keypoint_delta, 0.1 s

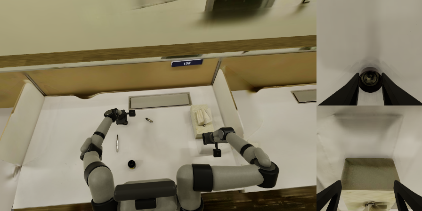R 301 1068 455, -3 95 30, -99 0 -10, 69. L -261 1160 632, 24 97 3, 14 0 -99, 30. Camera 1180, -2 83 56, 100 2 0

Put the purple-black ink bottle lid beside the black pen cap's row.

R500500500504500500496500500 L503504499506500480500500521
